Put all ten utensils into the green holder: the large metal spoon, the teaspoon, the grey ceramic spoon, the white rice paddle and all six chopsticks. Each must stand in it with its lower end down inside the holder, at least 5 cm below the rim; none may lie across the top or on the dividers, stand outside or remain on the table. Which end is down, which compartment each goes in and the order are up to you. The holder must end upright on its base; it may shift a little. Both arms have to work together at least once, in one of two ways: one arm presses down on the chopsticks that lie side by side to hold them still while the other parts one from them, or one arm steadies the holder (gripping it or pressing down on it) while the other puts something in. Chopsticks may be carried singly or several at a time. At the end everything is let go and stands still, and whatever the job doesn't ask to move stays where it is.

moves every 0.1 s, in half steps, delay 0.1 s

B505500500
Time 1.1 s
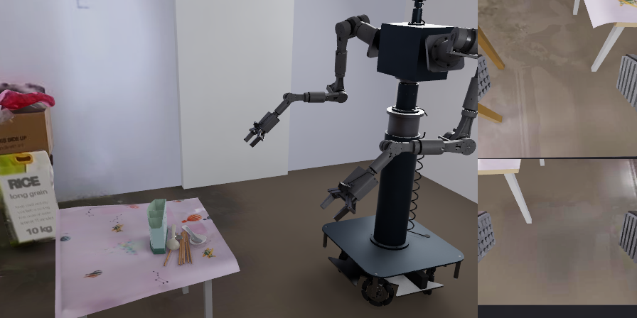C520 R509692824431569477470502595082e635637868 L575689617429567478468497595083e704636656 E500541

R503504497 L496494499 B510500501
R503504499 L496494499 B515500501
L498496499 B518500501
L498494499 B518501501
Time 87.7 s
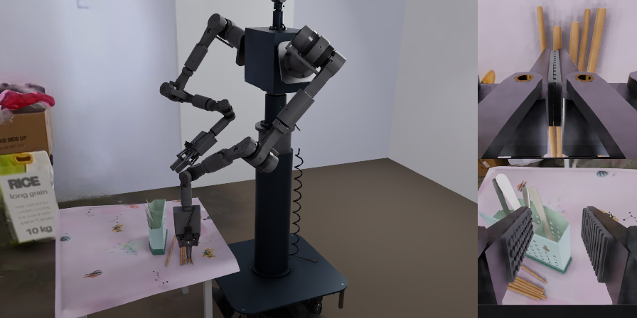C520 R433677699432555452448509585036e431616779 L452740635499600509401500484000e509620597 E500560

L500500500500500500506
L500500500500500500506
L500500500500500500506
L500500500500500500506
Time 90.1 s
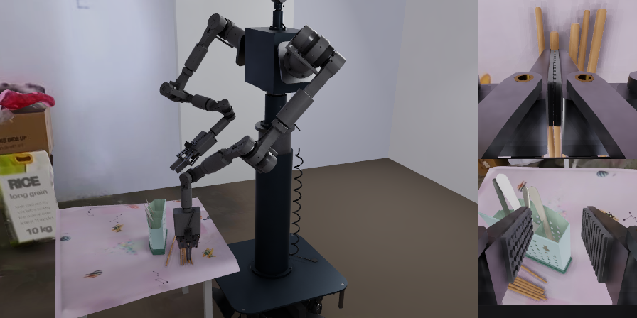C520 R433677699432555452448509585036e431616779 L453741635498600509401500484000e508619597 E500560

L527502502500500500506
L516492502500500500506
L504484500500500500506
L497476503500500500540e488488480
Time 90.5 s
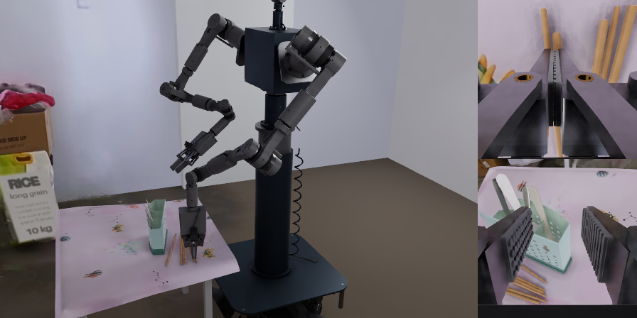C520 R433677699432555452448509585036e431616779 L457740636499600510401500484000e510620593 E500560

L495472507500500500540e486486481
L495482502500500500534
L497496501500500500515
hold
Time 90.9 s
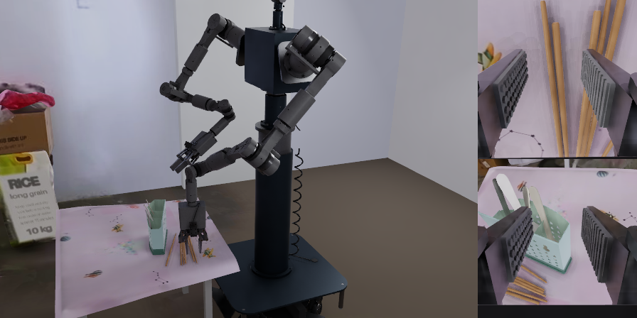C520 R433677698432555452448509585036e431616779 L457736637499599510401500484041e509619590 E500560

hold
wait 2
L499504502500498500496
L500506506
L500506506500496500500
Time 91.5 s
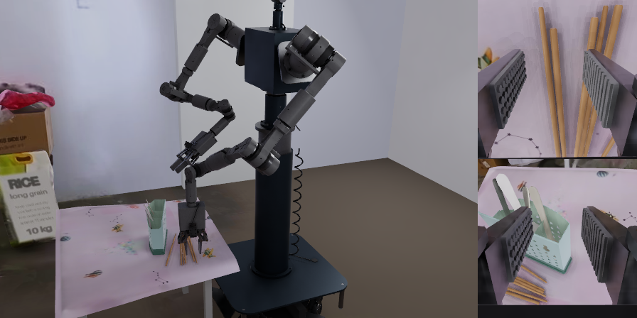C520 R433677698432555452448509585036e431616779 L456736636499600509401500483041e509619590 E500560

L499506508500494500493
L499508508500496500494
L501508509
L499508508500496500495
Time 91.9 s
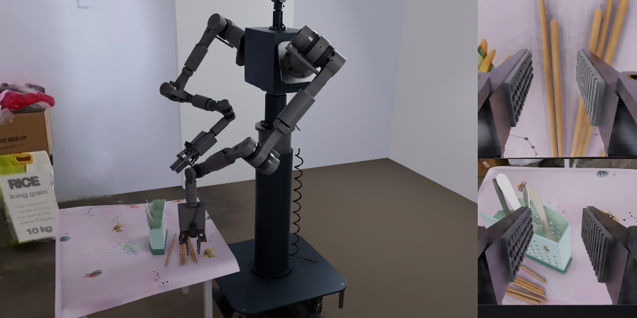C520 R433677698432555452448509585036e431616779 L456738638498600509402500480032e509619593 E500560

L499508508
L499506508500496500500
L500508504
L501510503
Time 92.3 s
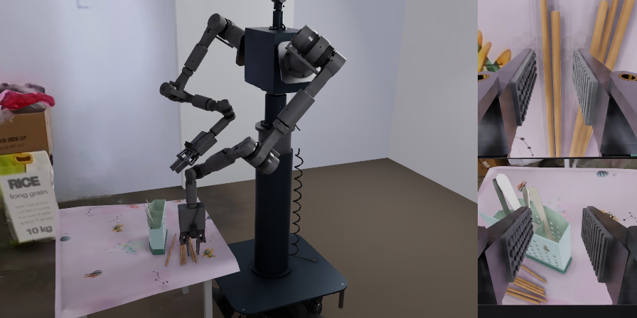C520 R433677698432555452448509585036e431616779 L456739639498600509403500477027e509620595 E500560

L502510501
L500508500
L500506500
L501504503
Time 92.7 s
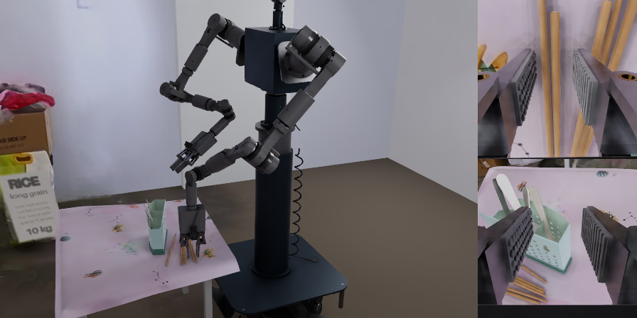C520 R433677698432555452448509585036e431616779 L456741639498600509403500477027e509620597 E500560

L499504502
hold
L500502500
L502504501
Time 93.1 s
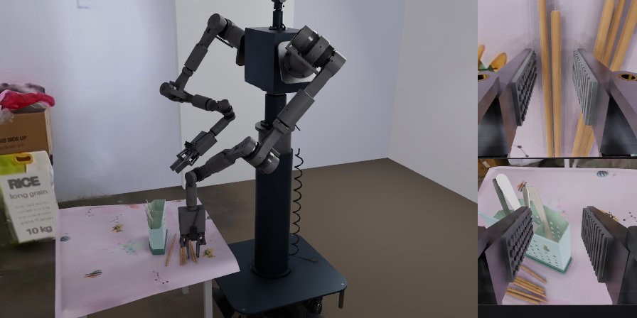C520 R433677698432555452448509585036e431616779 L456742639498600509403500477027e509620598 E500560

L502504501
L500504500
L500500500
L500500500
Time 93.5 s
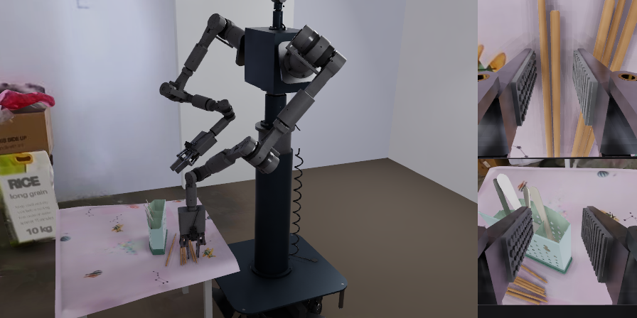C520 R433677698432555452447509584036e431616779 L456742639498600509403500477027e509620598 E500560

hold
L502498501
hold
hold
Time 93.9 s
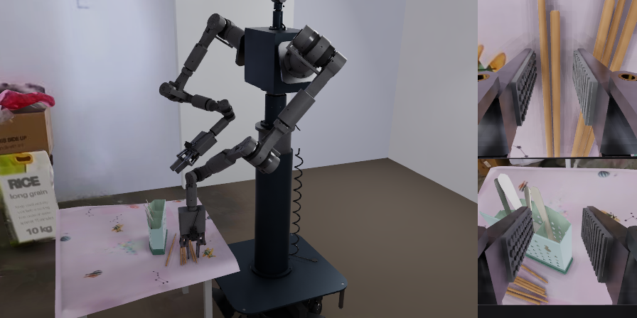C520 R433677698432555451447509584036e431616778 L456742639497600509403500477027e509620598 E500560

L500500500500500500473
L500498500500500500473
L500498489498498499483
L501494498500500500491
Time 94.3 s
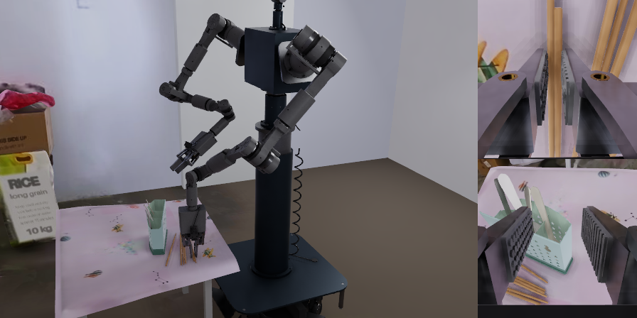C520 R433677698432555451447509584036e431616778 L456742640498600510403500476009e509620598 E500560

L498498499500500500491
L500500500500500500491
hold
hold
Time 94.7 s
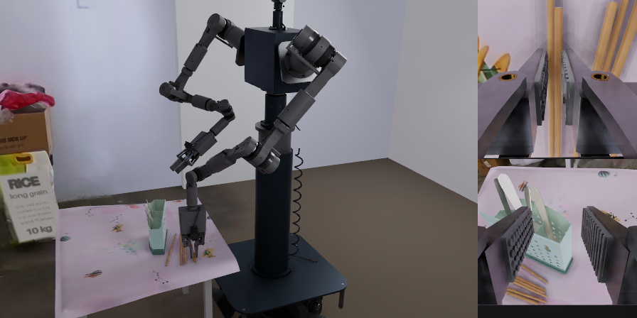C520 R433677698432555451447509584036e431616778 L456742639498600509403500476009e509620597 E500560

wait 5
L492476503
L485454505499502502491
L476434506491512511491
L474422507484520517491
L476428506484524519491
